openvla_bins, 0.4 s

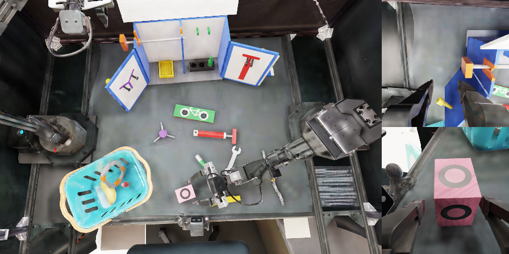R 3 228 743, -89 39 24, -34 -91 23, 62. L -268 -299 619, 1 25 97, 100 -9 1, 32. Camera 814, -1 -25 -97

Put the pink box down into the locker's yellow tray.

128 128 128 128 128 128 248 128 128 128 128 128 128 129
